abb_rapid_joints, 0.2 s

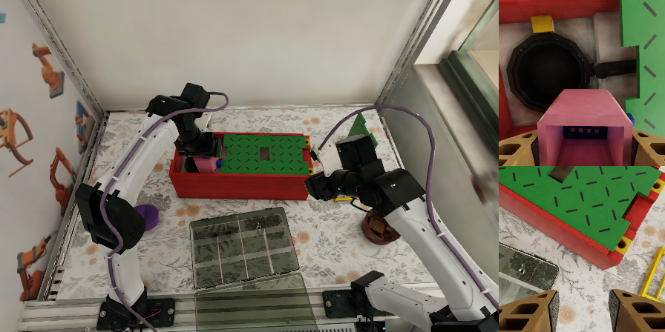R joints 23 63 68 -56 -4 -4, 262 -181 240, 54 31 -78, 48 -88 -1, 35. L joints -25 113 117 -78 2 -16, 388 116 197, 22 -17 -96, -16 -98 14, 54. Camera -102 16 879, 54 -3 -84, -5 -100 1
T_ROB_R: MoveAbsJ [23.1,63.1,68.0,-56.1,-4.5,-3.6], vmax, fine, tool0;
T_ROB_R: g_MoveTo 34.9;
T_ROB_L: MoveAbsJ [-25.0,113.2,116.9,-77.6,2.3,-15.6], vmax, fine, tool0;
T_ROB_L: g_MoveTo 53.9;

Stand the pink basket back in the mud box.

T_ROB_R: MoveAbsJ [14.9,68.3,72.5,-66.0,-14.4,-23.2], vmax, fine, tool0;
T_ROB_R: g_MoveTo 36.4;
T_ROB_L: MoveAbsJ [-23.7,113.8,114.2,-72.5,-2.8,-15.8], vmax, fine, tool0;
T_ROB_L: g_MoveTo 12.8;
